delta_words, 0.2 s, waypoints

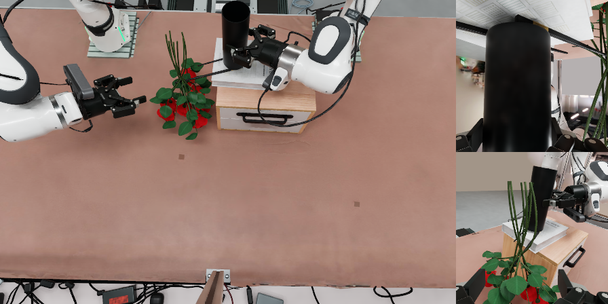R -258 704 435, 80 31 52, 58 -16 -80, 89. L 26 682 601, -78 21 58, -60 1 -80, 79. Camera 1045, 0 95 32, 100 -1 0

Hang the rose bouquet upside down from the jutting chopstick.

R left 5 down 4 away 4 ccw 1 tipleft 3 close 1 L right 0 tipaway 0 close 40
